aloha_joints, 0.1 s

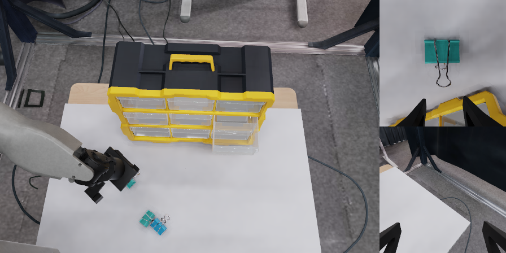R joints 31 -4 -2 127 -4 -27 1, 440 -236 230, 93 2 -37, 2 -100 0, 89. L joints 9 61 -62 -120 -84 -12 63, 328 223 71, 35 6 -93, -12 99 2, 40. Camera 293 -88 948, 26 31 -91, 76 -65 0
[0.157, 1.058, -1.088, -2.102, -1.461, -0.212, 1.098, 0.44, 0.546, -0.062, -0.033, 2.210, -0.061, -0.475, 0.019, 0.99]

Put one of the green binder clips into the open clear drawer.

[0.147, 1.030, -1.098, -2.063, -1.480, -0.201, 1.084, 0.45, 0.546, -0.062, -0.033, 2.210, -0.061, -0.475, 0.019, 1.00]
